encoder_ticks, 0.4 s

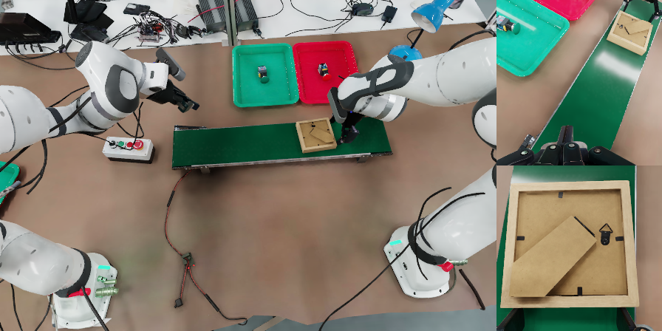R joints 33 4 -12 -148 39 151 -108, 413 -337 82, -2 31 -95, 100 7 0, 88. L joints -29 -7 -9 -136 -50 149 61, 437 137 273, 14 -57 -81, -87 -45 17, 0. Camera -191 1 1083, 45 -2 -89, -8 -100 -2
2421,2090,1910,364,2496,3768,816,88,1722,1969,1945,496,1482,3749,2740,0

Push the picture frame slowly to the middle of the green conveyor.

2425,2107,1923,388,2514,3753,794,88,1679,2029,1930,513,1310,3795,2950,0
